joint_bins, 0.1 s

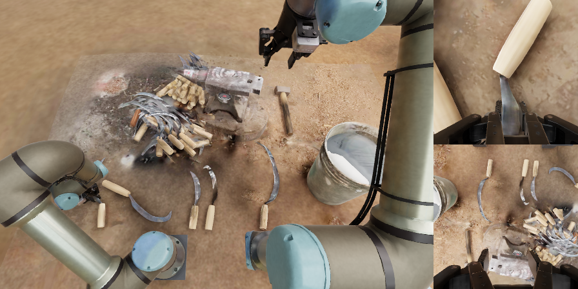R joints 89 -99 59 -64 -87 0, 399 -114 805, 23 5 -97, 0 100 5, 58. L joints 136 -44 112 -152 -99 9, 295 684 29, 3 -19 -98, -62 77 -16, 26. Camera -87 48 1197, 52 0 -86, -1 -100 0

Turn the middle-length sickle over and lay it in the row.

128 128 128 128 128 128 170 128 128 128 128 128 128 0
